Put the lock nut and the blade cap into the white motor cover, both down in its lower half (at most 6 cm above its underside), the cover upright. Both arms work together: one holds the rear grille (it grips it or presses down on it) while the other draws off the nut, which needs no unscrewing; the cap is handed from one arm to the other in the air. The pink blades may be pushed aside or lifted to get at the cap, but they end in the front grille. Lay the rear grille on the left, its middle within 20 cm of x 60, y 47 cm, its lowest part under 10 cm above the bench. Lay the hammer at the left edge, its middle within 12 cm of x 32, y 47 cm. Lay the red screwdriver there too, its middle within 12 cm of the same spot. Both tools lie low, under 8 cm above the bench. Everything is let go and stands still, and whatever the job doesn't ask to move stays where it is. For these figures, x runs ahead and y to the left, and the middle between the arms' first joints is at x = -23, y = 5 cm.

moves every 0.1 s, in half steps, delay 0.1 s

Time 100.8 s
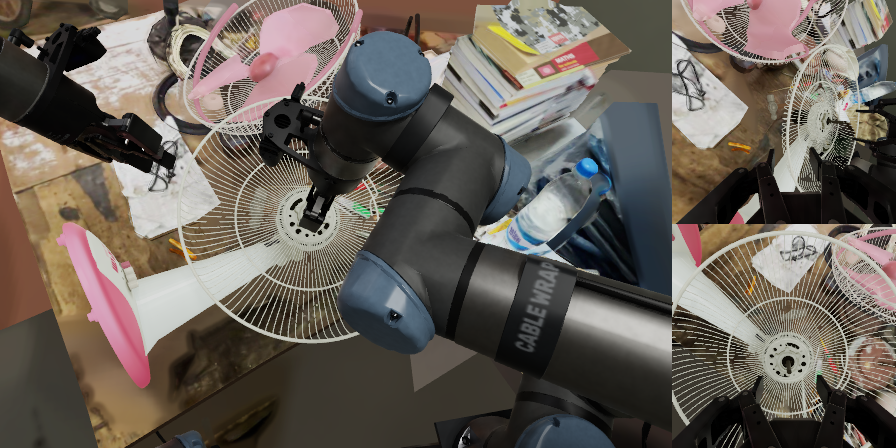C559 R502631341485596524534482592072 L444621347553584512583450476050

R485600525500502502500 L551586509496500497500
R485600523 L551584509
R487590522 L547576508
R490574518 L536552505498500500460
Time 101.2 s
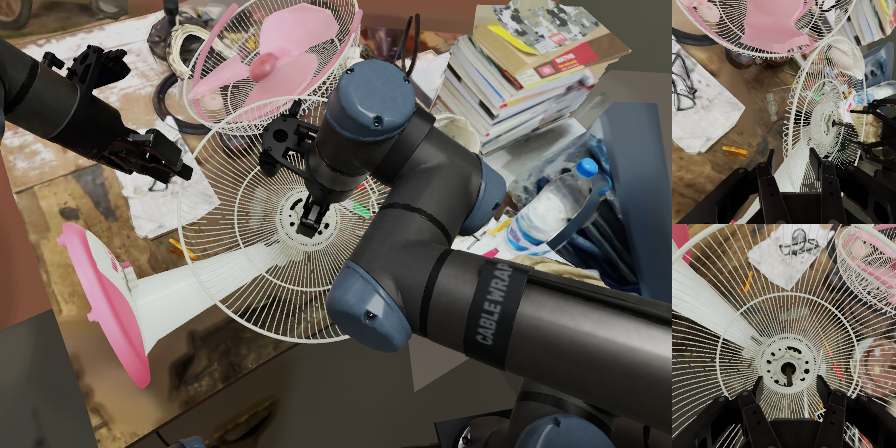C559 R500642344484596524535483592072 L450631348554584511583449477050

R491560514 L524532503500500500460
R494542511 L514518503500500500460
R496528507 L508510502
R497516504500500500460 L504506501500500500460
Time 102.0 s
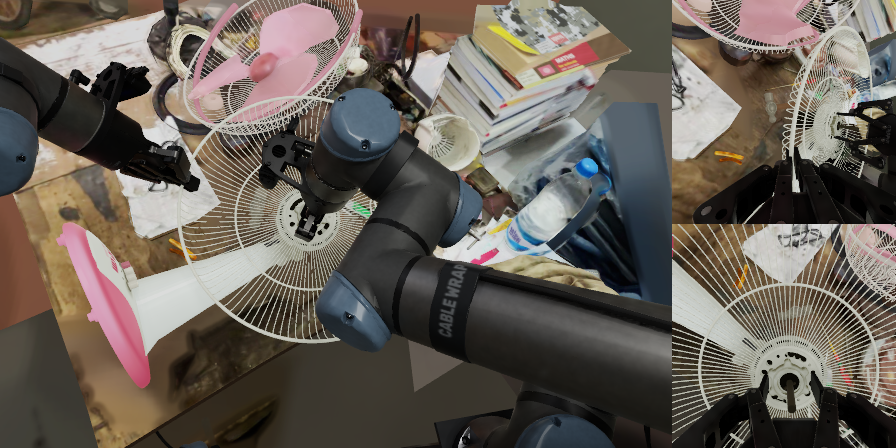C559 R499650346484596524535483592052 L453635348554584511583449477005

R500500500500500500460 L500500500500500500495
R500500500498500500460
R503486496498500500460
R506472493
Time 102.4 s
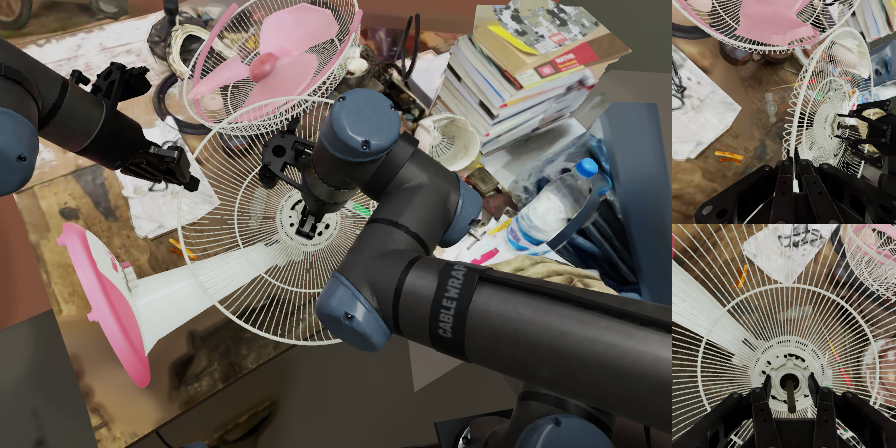C559 R499650346484596524535483592052 L453635348554584511583449477005

R509444486
R512420482
R515388475
R519366469
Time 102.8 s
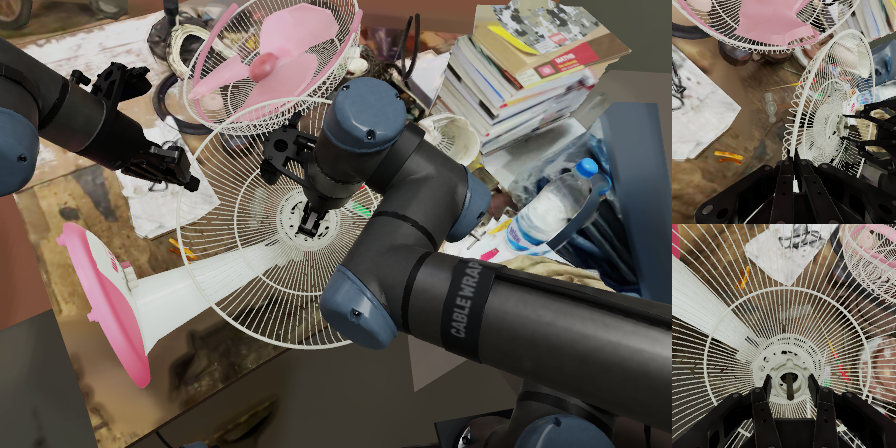C559 R501643344484596523535484592052 L453635348554584511583449477004

R545362489501504496490
R567364512501506494490
R600398551500510488490
R625430587499514485490
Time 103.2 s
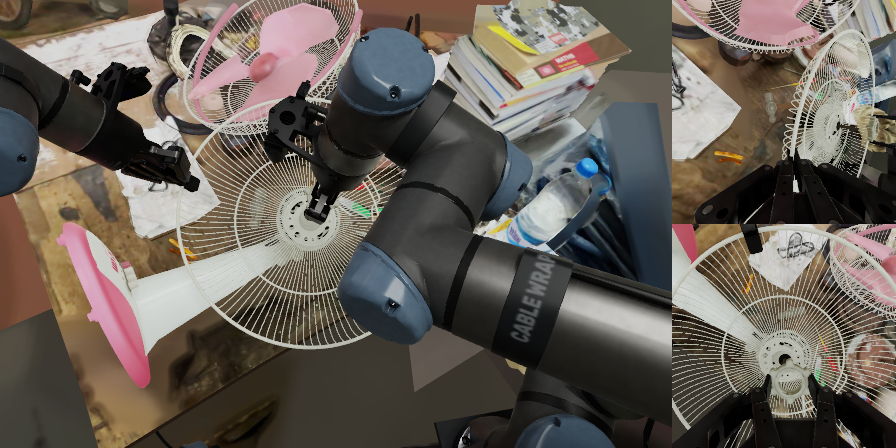C559 R506628343486596523536483592052 L453635348554584511583449477004

R644456613498516481490
R653474630496518479490
R658486637496518479490
R661494639496520479490
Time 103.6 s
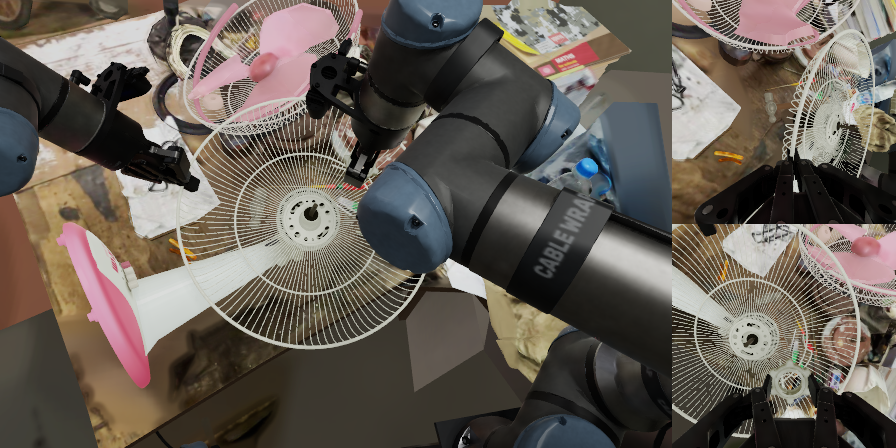C559 R523623357495597523541481589052 L453635348554584511583449477004

R664504638496518479490
R666514636498516481490
R667528630499512485490 L503482496499500496496
R666542626500508492490 L506464491499502494496
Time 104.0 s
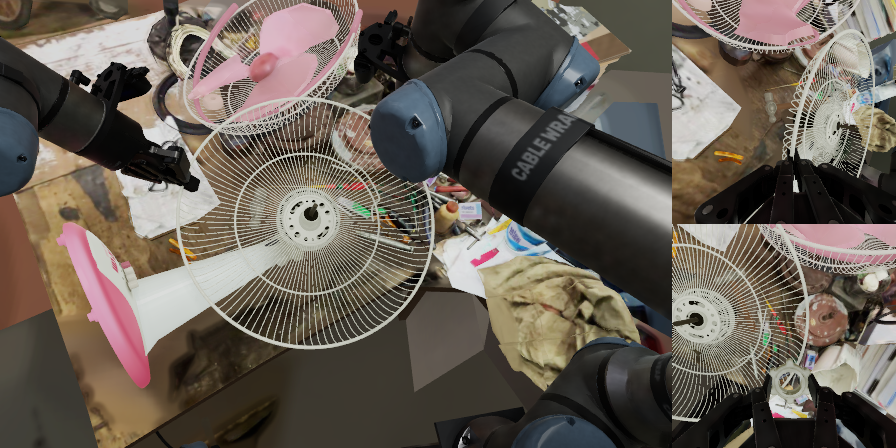C559 R543624374505598521546479586052 L453635348554584511583449477004

R661552619499504496490 L511430484498502489496
R657562612 L517404477499504485496
R630554590 L508384479498502481496
R604546570 L499370484496500479496
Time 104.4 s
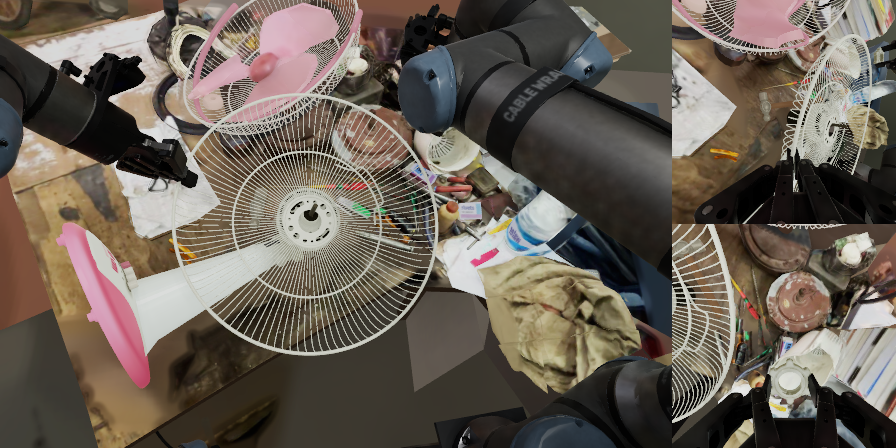C559 R562631388508598521547478586052 L454627346558581509581445477004

R570530547 L464382507492494478496
R541516529 L431394529488488477496
R521506515 L402412549486482479496
R511500508 L383426562484480480496
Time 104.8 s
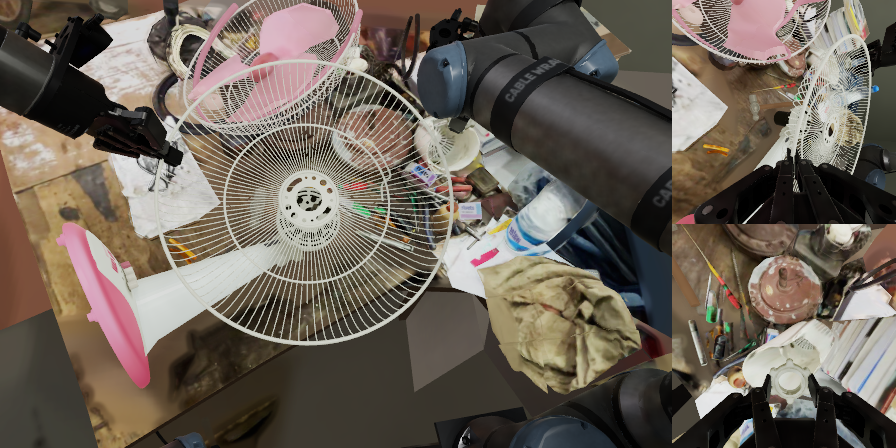C559 R570635393508598521547478586052 L449613347564576508576438481004

R503498505 L390442559485480483496
R502496502 L403454554487484485496
L431470537492488490496
L456480524495492493496
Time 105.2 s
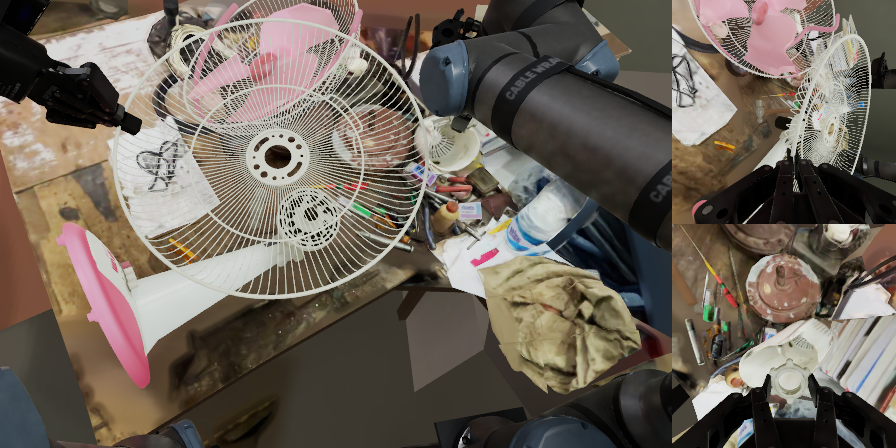C559 R570635394508598521547478586052 L436606354569572509573432491004

L477490514496496497496
L490494508
L495498503
L500498502
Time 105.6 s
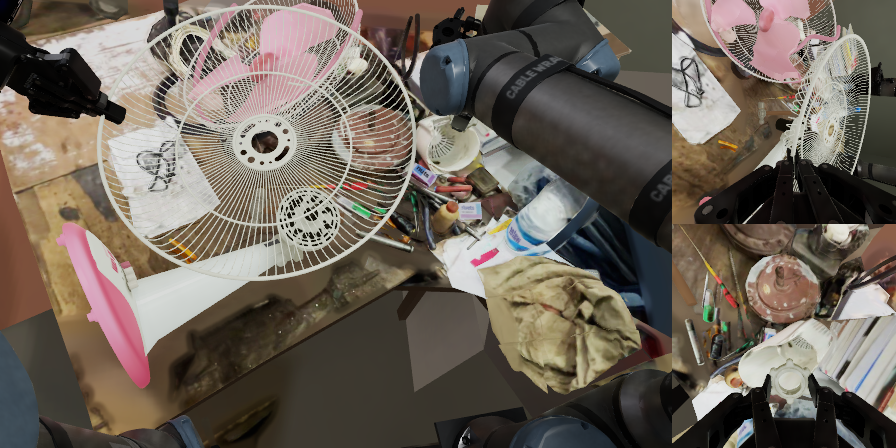C559 R570635394508598521547478586052 L433605355569571509572431493004

hold
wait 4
R501520504 L483502505498494498496
R502538509 L464504507496486497496
R505582517 L427508516493472496496
